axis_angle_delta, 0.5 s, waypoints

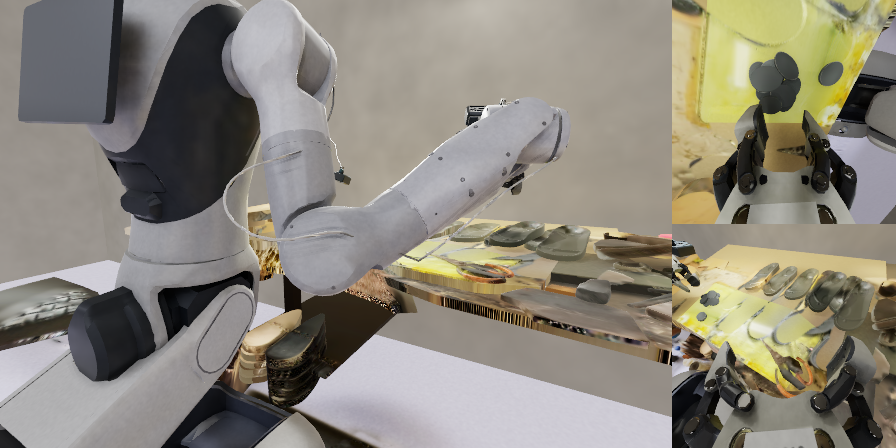R 352 -444 193, 88 37 -30, 37 -93 -5, 126. L 503 55 68, -9 -43 -90, -95 -23 20, 48. Camera -410 -588 235, 83 54 -17, 54 -84 -1

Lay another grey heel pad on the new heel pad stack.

left position: 1.6 0.8 -3.0; rotation: -0.84 0.30 0.44 5.8; gripper: 4.9
